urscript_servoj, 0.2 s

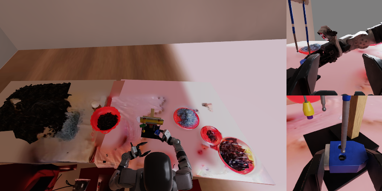R joints -35 -20 21 42 21 -9 42, 364 -39 50, 55 80 -26, 82 -57 -1, 49. L joints -5 30 -25 15 -39 -42 -56, 224 38 111, 37 -89 25, -92 -40 -6, 57. Camera -116 58 1077, 65 3 -76, 6 -100 1
servoj([-0.6177, -0.3454, 0.3615, 0.7348, 0.3742, -0.1658, 0.7293]) # right
rq_move(102) # right
servoj([-0.0799, 0.5211, -0.4373, 0.2644, -0.6790, -0.7267, -0.9748]) # left
rq_move(77) # left

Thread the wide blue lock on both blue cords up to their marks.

servoj([-0.6052, -0.3623, 0.3583, 0.6845, 0.3807, -0.1339, 0.7210]) # right
rq_move(139) # right
rq_move(73) # left
